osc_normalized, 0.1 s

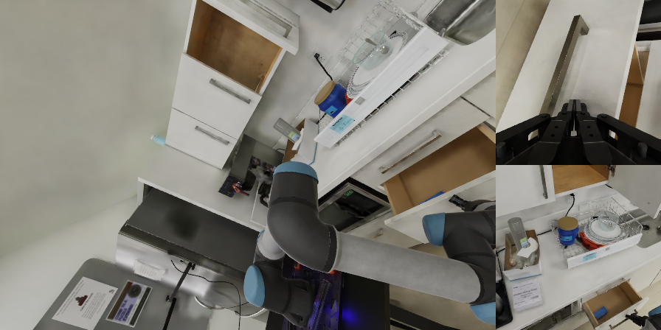R 417 -410 -237, 57 59 -57, 40 41 82, 1. Camera -5 -777 551, 49 86 -16, 30 -34 -89

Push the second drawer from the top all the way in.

[0.035, 0.011, 0.000, 0.000, 0.000, 0.000, 1.00]
